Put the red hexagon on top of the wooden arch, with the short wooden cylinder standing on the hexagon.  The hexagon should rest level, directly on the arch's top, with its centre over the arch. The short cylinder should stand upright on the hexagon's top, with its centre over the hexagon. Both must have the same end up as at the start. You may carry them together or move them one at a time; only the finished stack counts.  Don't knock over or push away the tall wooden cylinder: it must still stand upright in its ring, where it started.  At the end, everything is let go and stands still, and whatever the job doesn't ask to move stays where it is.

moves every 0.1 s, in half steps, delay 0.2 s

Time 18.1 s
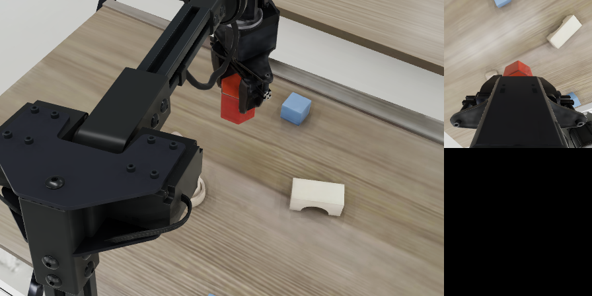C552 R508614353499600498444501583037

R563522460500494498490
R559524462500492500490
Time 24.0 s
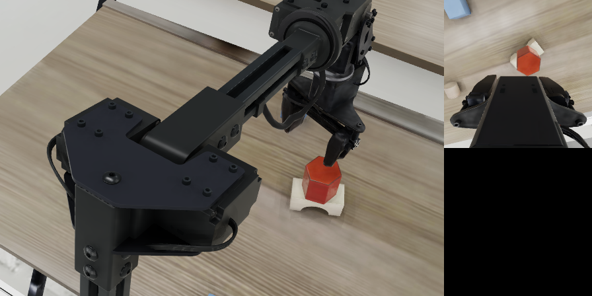C552 R523621345491599489434502575051

R435506538485496519500
R437504540487496517500
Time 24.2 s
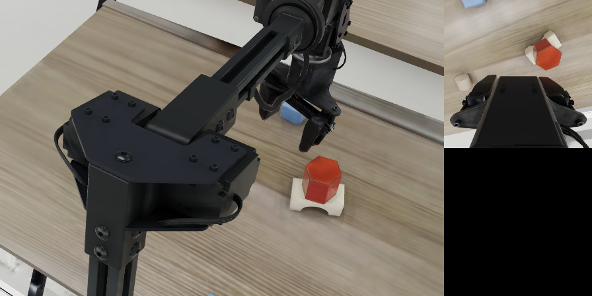C552 R519620348487598486433501574051

R433506535485496519500
R429510533482496521500
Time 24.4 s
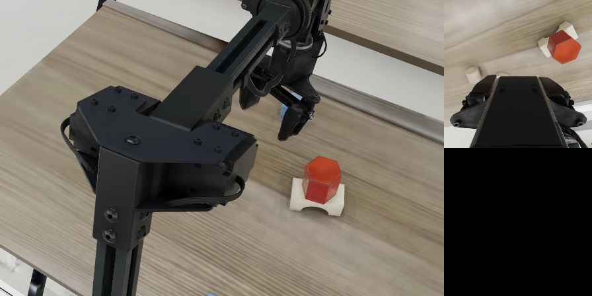C552 R513620352481596481432501574051

R432512529485496519500
R430520523485494519500
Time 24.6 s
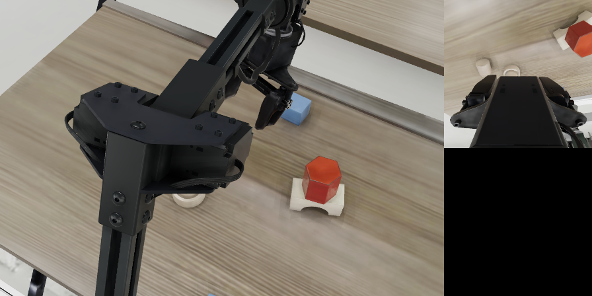C552 R505620356473593474432500573051

R431526517485496519500
R435528513485496519500
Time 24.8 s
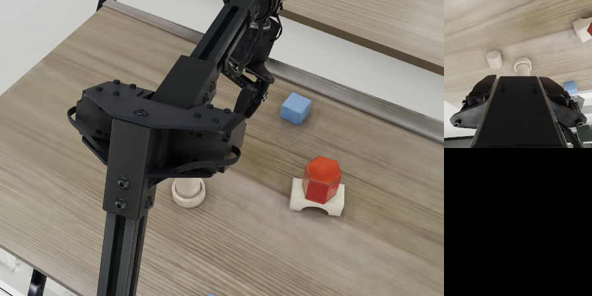C552 R501621357469590470431500572051

R459518509489496511500
R474524502494498506500
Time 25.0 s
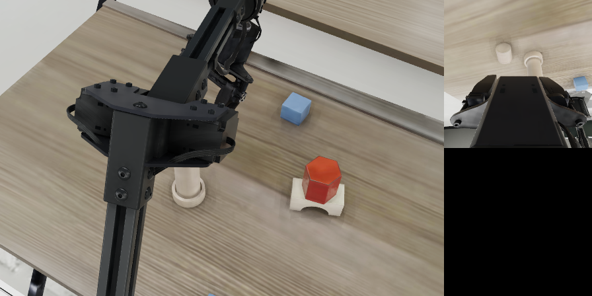C552 R494623359463586466430499572051

R476530500496500506500
R476530498496502506500
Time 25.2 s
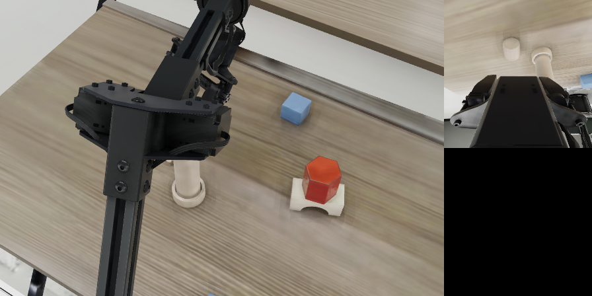C552 R491624360462584462429499570051

R476530496496500506500
R480524497496500506500
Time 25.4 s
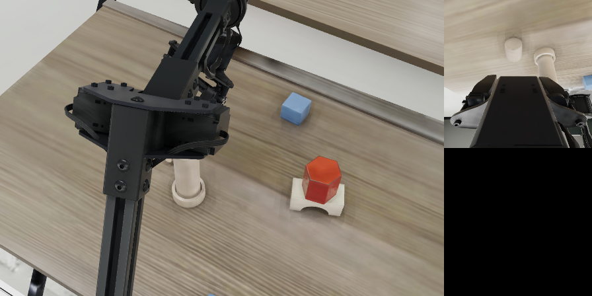C552 R489627360460583462429498570051

R484518499
R488520499
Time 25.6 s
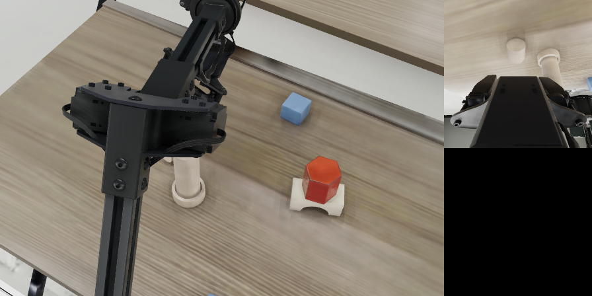C552 R488628360459583461429498570051

R492520497
R494522498
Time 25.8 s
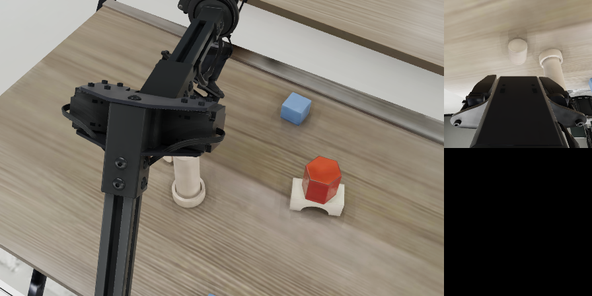C552 R487630360459582461429498570051

R494522500
R494516500
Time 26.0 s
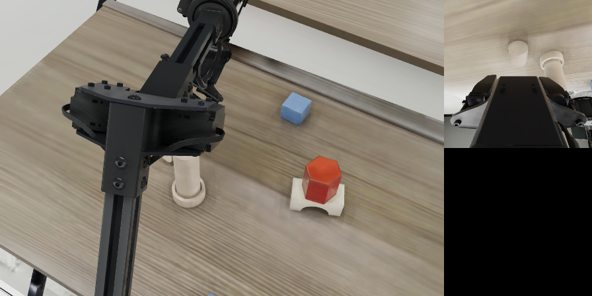C552 R487631359459582461429498571051

R494512498
R494508498
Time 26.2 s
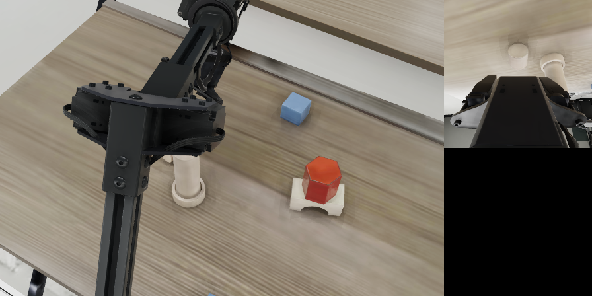C552 R487632360459582461430499571051

R494506500
R494506500
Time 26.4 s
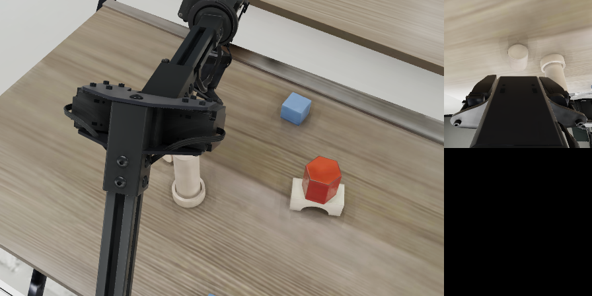C552 R487633359459582461430499571051

R494506500
R496506500
R496504500
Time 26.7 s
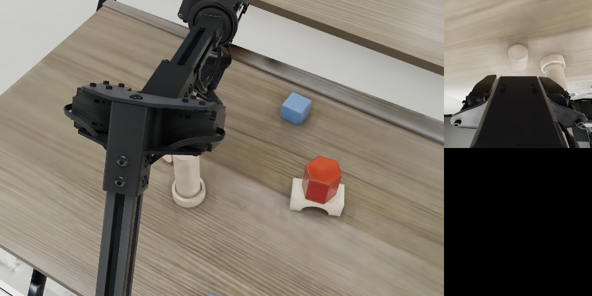C552 R486633359459582461430499571051

hold
hold
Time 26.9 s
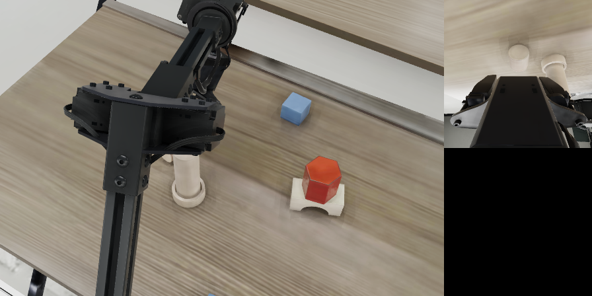C552 R486633359458582460430499571051

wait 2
R504514498
R506528496498500498500
R506524496
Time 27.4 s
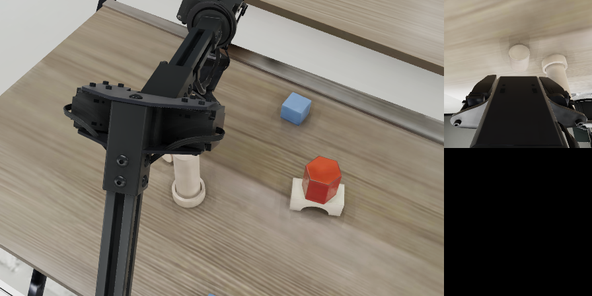C552 R486634360458582461430498571051

R504520498
R504522498
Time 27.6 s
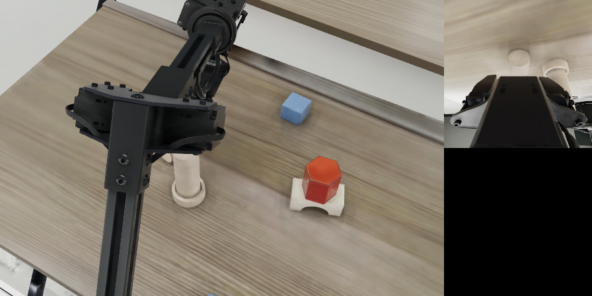C552 R486636359458581460430499572051

R506520498
R506518496
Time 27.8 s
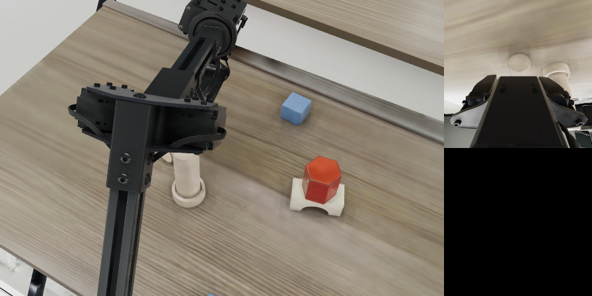C552 R486639360458582460430499572051

R506512496
R506510496
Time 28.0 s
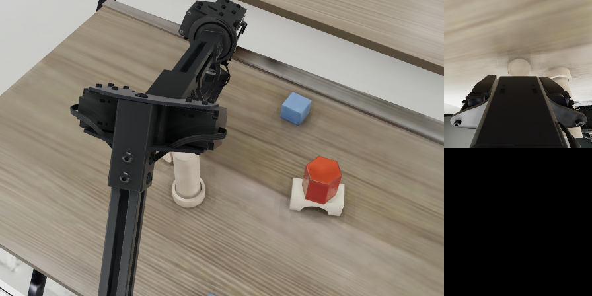C552 R486640359458581460430499572051

R504514498
R506516498
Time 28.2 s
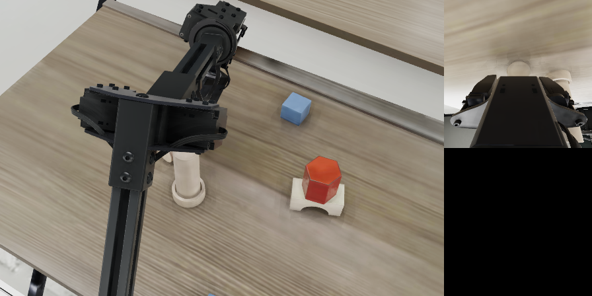C552 R486641359458581460430499572051

R504512496
R506504498500500498466
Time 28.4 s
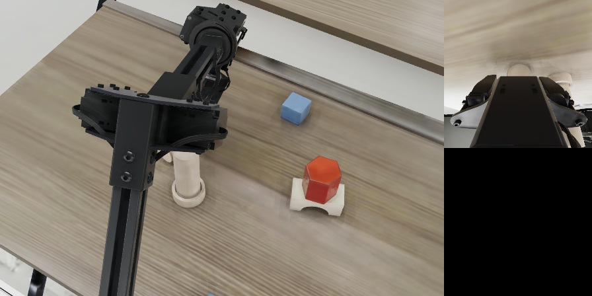C552 R486642359458581460430499572051

R506502498500500498466
R506502498500500498480
